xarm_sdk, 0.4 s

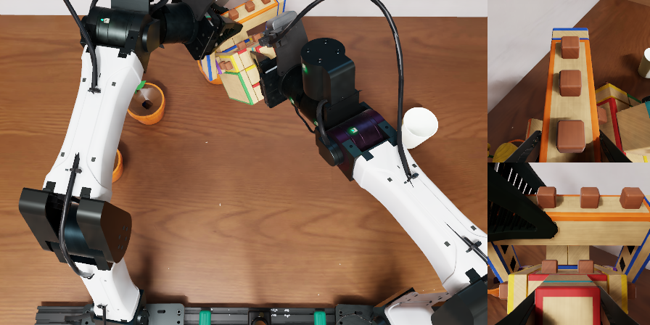R 432 0 317, 79 50 -36, 53 -85 0, 32. L 482 56 334, 45 -73 -52, -85 -53 1, 31. Camera 24 31 901, 34 0 -94, 0 -100 0
right.set_servo_cartesian([432.1, -0.5, 317.1, -179.5, -69.0, 31.8])
right.set_gripper_position(297)
left.set_servo_cartesian([481.7, 55.6, 334.3, 178.7, -59.0, -57.0])
left.set_gripper_position(293)

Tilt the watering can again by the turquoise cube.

right.set_servo_cartesian([394.2, -22.8, 312.5, -179.9, -68.1, 32.3])
right.set_gripper_position(286)
left.set_servo_cartesian([457.7, 41.0, 358.6, 178.7, -59.4, -57.1])
left.set_gripper_position(0)
